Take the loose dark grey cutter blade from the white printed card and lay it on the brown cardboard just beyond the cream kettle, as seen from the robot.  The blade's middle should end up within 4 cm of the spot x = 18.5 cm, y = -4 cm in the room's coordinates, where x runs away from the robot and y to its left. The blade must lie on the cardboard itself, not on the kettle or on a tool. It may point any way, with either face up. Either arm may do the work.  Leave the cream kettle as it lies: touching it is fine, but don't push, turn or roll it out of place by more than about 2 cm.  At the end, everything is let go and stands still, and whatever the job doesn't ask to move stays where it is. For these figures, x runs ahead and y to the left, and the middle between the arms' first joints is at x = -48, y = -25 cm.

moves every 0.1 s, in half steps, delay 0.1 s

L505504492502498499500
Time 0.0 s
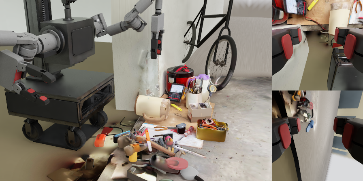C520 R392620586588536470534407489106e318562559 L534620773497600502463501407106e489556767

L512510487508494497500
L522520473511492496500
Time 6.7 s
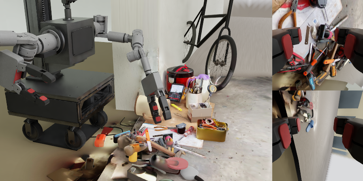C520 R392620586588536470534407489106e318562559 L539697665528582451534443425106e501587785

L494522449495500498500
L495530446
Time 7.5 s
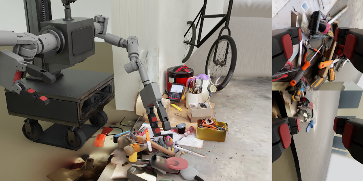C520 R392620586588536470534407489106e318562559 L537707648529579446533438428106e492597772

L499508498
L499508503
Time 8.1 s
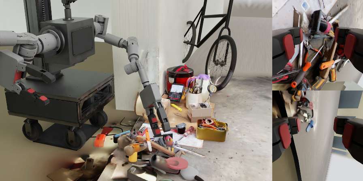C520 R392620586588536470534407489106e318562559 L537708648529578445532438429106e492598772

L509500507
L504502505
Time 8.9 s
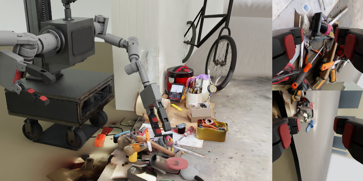C520 R392620586588536470534407489106e318562559 L539709650531578445533437429106e493598774

L513500512500502496500
L516498515500502496500
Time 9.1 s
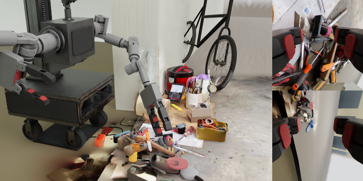C520 R392620586588536470534407489106e318562559 L539708651531577445532437429106e494598775

L514498516500502496500
L514498516500502494500
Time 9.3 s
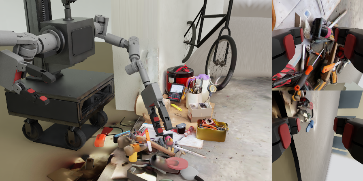C520 R392620586588536470534407489106e318562559 L541708653532577445530436429106e495599777

L516498513
L513500512500502496500
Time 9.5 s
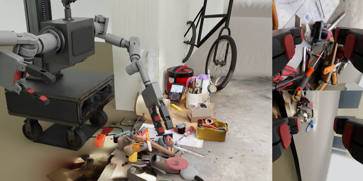C520 R392620586588536470534407489106e318562559 L543708654533576444528436429106e495599779

L511500513
L510498509501502497500
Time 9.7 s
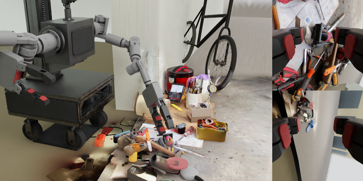C520 R392620586588536470534407489106e318562559 L544708655534576444527435429106e496599780

L507500506
L504500505
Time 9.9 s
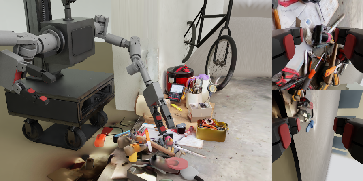C520 R392620586588536470534407489106e318562559 L545708656534576445526436428106e496599781

hold
hold
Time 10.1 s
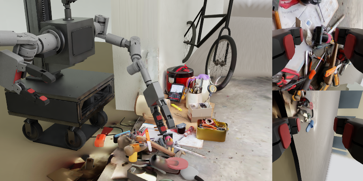C520 R392620586588536470534407489106e318562559 L545708656535576445526436428106e496599781

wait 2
L500486500
L500472500
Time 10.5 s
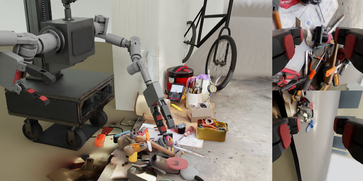C520 R392620586588536470534407489106e318562559 L545708657534576445526436428106e497598781

L501478497
L500488496
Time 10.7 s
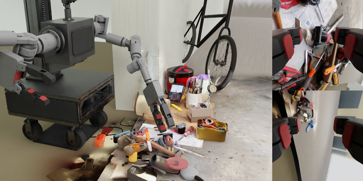C520 R392620586588536470534407489106e318562559 L545705657534576445525436428106e497597782

L501496491498498505500
L501502487496496508500
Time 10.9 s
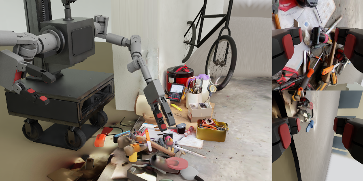C520 R392620586588536470534407489106e318562559 L546704657534576445526436428106e497596781

L501510485496494508500
L501516485498496507500
